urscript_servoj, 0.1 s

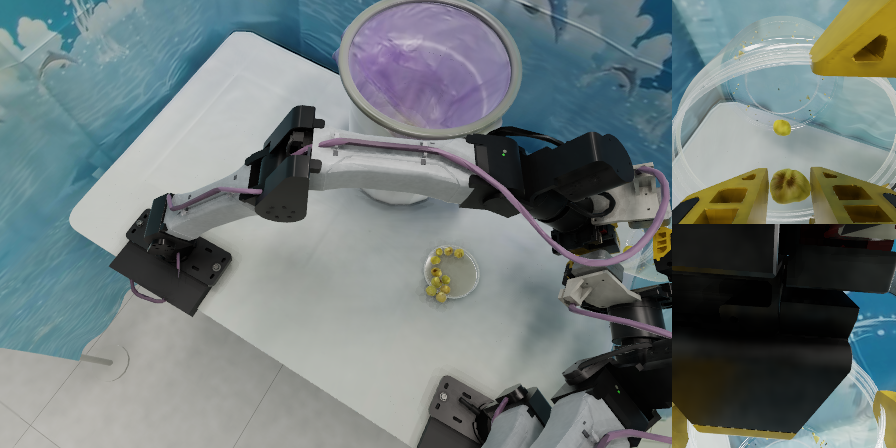R joints -30 40 12 24 -52 -68, 271 -319 225, 93 37 -4, 19 -38 90, 93. L joints -64 141 136 -26 4 3, 288 -305 213, 31 -80 -51, -93 -36 0, 21. Camera -99 -69 758, 35 18 -92, 49 -87 1
servoj([-0.5267, 0.6986, 0.2038, 0.4249, -0.9055, -1.1896]) # right
rq_move(3) # right
servoj([-1.1142, 2.4640, 2.3749, -0.4541, 0.0727, 0.0459]) # left
rq_move(197) # left

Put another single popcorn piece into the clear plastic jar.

rq_move(24) # right
servoj([-1.1175, 2.4572, 2.3704, -0.4510, 0.0647, 0.0448]) # left
rq_move(207) # left
